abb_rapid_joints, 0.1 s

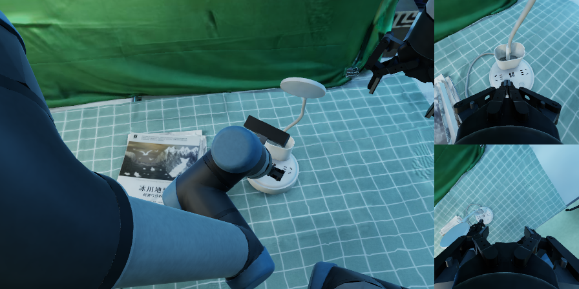R joints -205 -117 112 -85 -90 17, 329 -304 343, 1 0 -100, -66 -75 0, 85. L joints -245 -69 129 -179 -78 -22, 400 -118 59, 39 -33 -86, -64 -77 0, 1. Camera -12 38 734, 59 -7 -81, -11 -99 0
T_ROB_R: MoveAbsJ [-204.7,-117.0,111.5,-85.1,-89.9,16.8], vmax, fine, tool0;
T_ROB_R: g_MoveTo 84.9;
T_ROB_L: MoveAbsJ [-245.0,-68.5,129.3,-178.8,-77.8,-22.1], vmax, fine, tool0;
T_ROB_L: g_MoveTo 1.5;

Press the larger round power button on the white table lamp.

T_ROB_L: MoveAbsJ [-245.0,-68.1,129.5,-179.3,-77.7,-22.1], vmax, fine, tool0;
T_ROB_L: g_MoveTo 0.2;
